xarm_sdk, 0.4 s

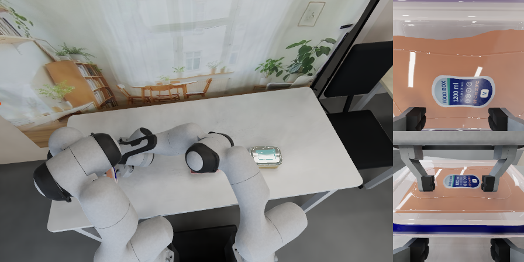R 441 405 61, -20 68 -70, 96 29 0, 59. L 420 468 86, 12 -40 -91, 96 29 0, 60. Camera -131 20 1182, 55 -4 -83, -10 -99 -2
right.set_servo_cartesian([441.2, 405.3, 60.6, 179.8, -45.3, 106.9])
right.set_gripper_position(648)
left.set_servo_cartesian([420.2, 468.2, 85.9, -179.8, 24.7, 106.8])
left.set_gripper_position(655)

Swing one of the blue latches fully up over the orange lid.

right.set_servo_cartesian([441.3, 402.9, 61.5, 179.7, -45.1, 106.9])
right.set_gripper_position(658)
left.set_servo_cartesian([421.2, 465.0, 74.8, -179.6, 24.9, 107.0])
left.set_gripper_position(652)
